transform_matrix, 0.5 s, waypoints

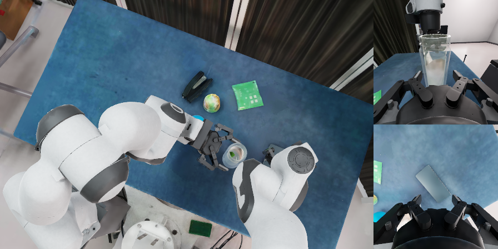R 459 -237 97, 0 0 -100, -48 -88 0, 85. L 427 -95 107, 6 -95 -32, -100 -7 1, 85. Camera 218 -64 1473, 16 11 -98, 53 -85 -1
right matrix: 0.877 -0.480 -0.001 0.459 -0.480 -0.877 0.000 -0.237 -0.001 0.000 -1.000 0.097; gripper: 0.085
left matrix: 0.035 -0.997 0.063 0.427 -0.316 -0.071 -0.946 -0.095 0.948 0.013 -0.318 0.107; gripper: 0.085

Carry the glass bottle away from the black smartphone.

right matrix: 0.871 -0.492 -0.006 0.457 -0.492 -0.871 0.001 -0.237 -0.006 0.002 -1.000 0.093
left matrix: 0.023 -0.997 0.068 0.432 -0.347 -0.072 -0.935 -0.099 0.938 -0.002 -0.347 0.097
